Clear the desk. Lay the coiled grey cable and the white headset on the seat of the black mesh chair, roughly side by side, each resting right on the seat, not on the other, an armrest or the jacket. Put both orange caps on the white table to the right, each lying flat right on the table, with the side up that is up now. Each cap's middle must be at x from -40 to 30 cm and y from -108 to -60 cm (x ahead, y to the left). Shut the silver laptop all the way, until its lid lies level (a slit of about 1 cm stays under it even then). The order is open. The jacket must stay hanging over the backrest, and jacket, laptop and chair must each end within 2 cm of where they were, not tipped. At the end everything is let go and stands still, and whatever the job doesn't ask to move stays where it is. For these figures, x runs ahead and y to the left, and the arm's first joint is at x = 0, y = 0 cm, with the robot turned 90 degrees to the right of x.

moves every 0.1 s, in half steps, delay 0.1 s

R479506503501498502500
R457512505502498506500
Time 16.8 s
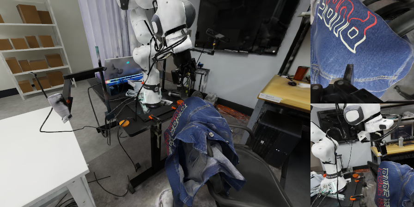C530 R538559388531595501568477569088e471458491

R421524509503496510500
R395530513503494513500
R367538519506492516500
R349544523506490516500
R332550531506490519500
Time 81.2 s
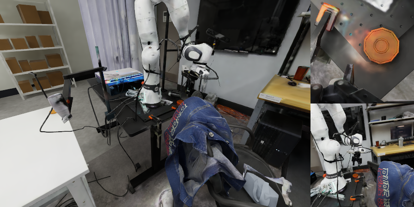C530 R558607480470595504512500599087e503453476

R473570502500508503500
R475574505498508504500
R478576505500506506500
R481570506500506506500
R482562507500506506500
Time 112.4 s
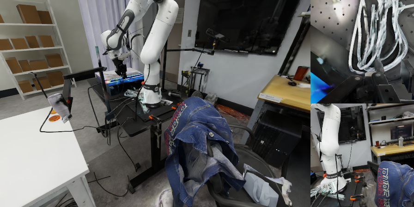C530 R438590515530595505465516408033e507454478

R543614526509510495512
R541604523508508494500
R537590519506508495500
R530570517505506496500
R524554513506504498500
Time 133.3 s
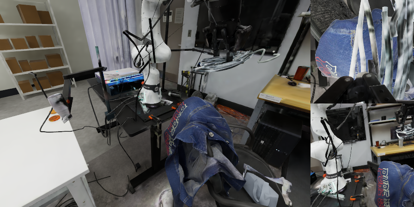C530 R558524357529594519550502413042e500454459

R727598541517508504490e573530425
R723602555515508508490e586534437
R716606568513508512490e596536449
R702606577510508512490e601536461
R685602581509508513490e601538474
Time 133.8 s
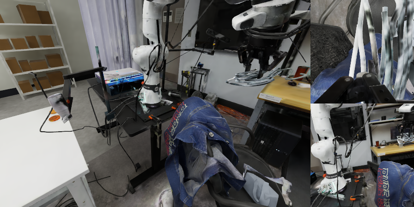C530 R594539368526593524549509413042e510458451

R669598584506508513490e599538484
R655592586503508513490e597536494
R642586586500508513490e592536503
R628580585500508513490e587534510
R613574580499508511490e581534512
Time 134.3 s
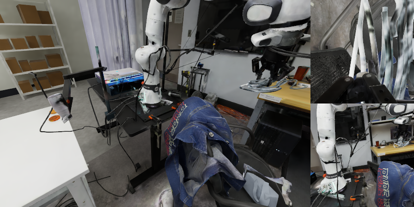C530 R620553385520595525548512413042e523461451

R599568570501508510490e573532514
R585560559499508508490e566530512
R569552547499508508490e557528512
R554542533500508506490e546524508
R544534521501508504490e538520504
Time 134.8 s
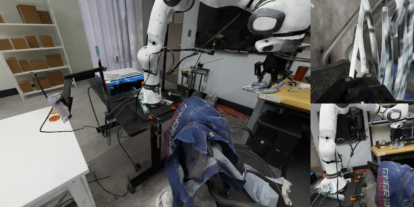C530 R632560397517596523547513413042e530464454

R534530513501508504490
R532528510501508504490
R530528511501508504490
R532530512501506504490
R531530515501506504490
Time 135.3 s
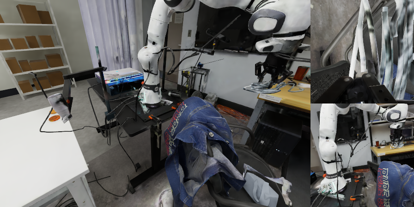C530 R633560397517596523546513412043e531464454

R529528512501504504490
R522522507
R513512500
R502502496
R496494495
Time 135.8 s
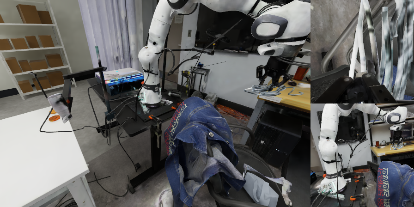C530 R638565399515596523544514411044e536467454

R493492498
R493492504
R492494506
R494496508
R494496508
R494496508
R494496508
R494496508
R495498507
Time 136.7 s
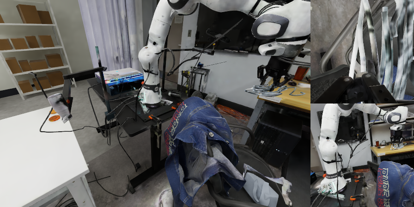C530 R638564398515596522544514411044e536467454

R494500505
R494502502
R496502501
hold
hold
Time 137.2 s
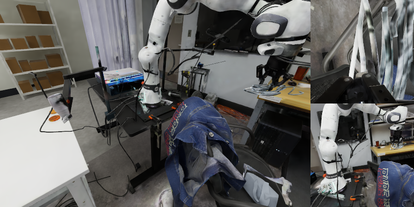C530 R637564399515596523544514411044e535467454

hold
R502500496
R502500496
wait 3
R503526500503508500490
R504554502506514500490
R504592505513524502490
R505624503517530504490
R510660502521538506490
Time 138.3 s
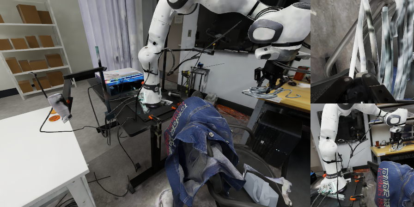C530 R636570400517595526539518410044e536468453

R513682500521542506490
R514700501522544507490
R514706504524544506490
R514706507522542505490
R514706507521538503490
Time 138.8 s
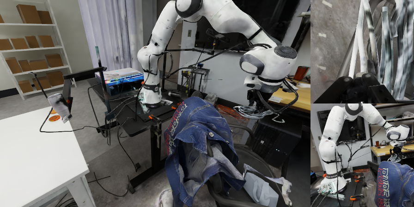C530 R637602403524590535516532407044e546478447

R515704508517532501490
R518702509516528500490
R522702510512520498490
R523706512507514499490
R522706510504508499490
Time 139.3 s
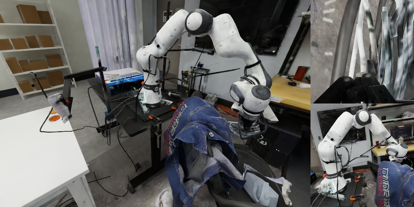C530 R637637407531586540498542409044e557496439

R523706509
R521696503
R520686496
R517666489
R515650484
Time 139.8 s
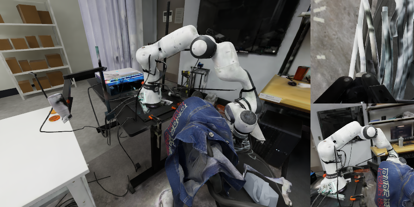C530 R637670410531586540496544410044e564521434

R514626483
R513610481
R511586485
R509570489
R506550495
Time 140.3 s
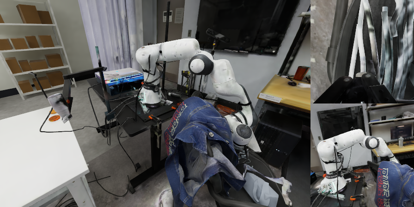C530 R639688408532586540495543410044e564540432

R503536500
R500528503
R498524504
R495522504501498502514
R494524505501498502508
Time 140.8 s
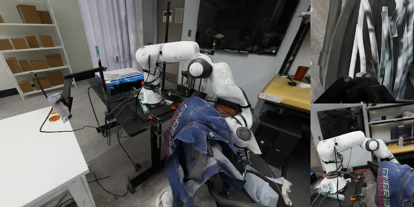C530 R640690407533586539496543410044e563544432

R492522506501498502508
R494518505501498502506
R497512503
R497506500
R496502498
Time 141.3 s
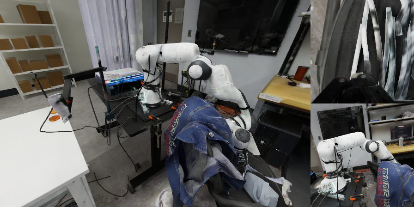C530 R640693408533585540496543410052e563547432

R494500500
R494500500
R494500500
R496500501
hold
hold
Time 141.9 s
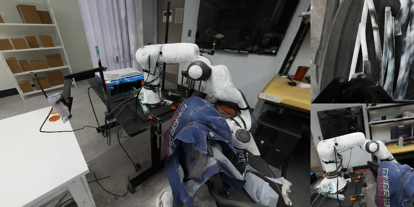C530 R639693407533586540497543410052e563546432

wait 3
R497480500
R497462497
R497432490496498501500
R497402484
R494370471490496501500
R490348461487494500500
R486332449484490500536
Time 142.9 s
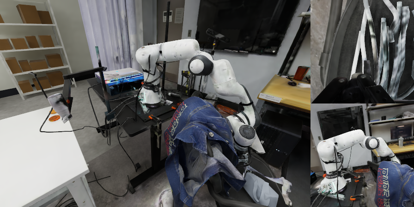C530 R641683402533587537497541409052e563538432

R479326442480488498536
R476334441480486498536
R476346444480486498523
R475368453482486497510
R478386459482486497500
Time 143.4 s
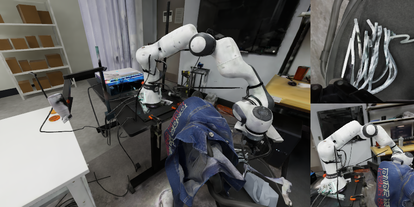C530 R641655387533590528502529404088e562516432

R480410467485488497500
R484424475487488498500
R487448490493490498500
R488468502496492498500
R489482509497494500500
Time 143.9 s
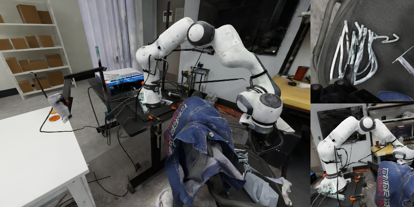C530 R640641379533592523507522403087e559506434

R491488511497494500500
R493486511497494500500
R495486510
R494484508
R495486507
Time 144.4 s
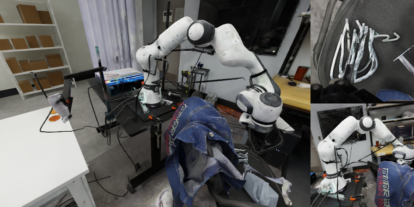C530 R639640380532592523509521403087e559505434

R497490503
R499496498
hold
R502504496
R503506497
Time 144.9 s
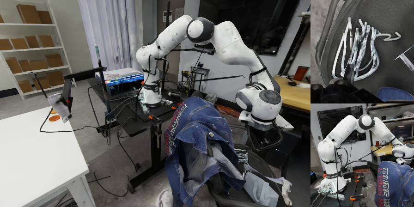C530 R638638381532592523510521403087e559503435

R503504497
R503504497
R504504499
R504504499
R504504499
R504504499
R504504499
R504504499
R504504499
R504504499
R504504499
R504504499
R504504499
R504502499
R503500497
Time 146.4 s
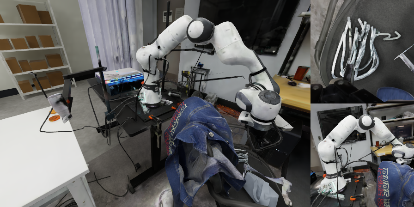C530 R638639381532592522510520403087e559503435

R503500497
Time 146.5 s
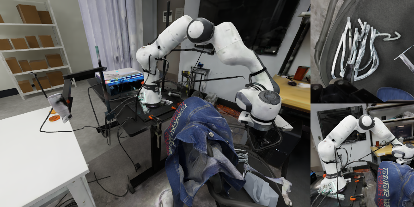C530 R638639381532592522509520403087e559503435

done
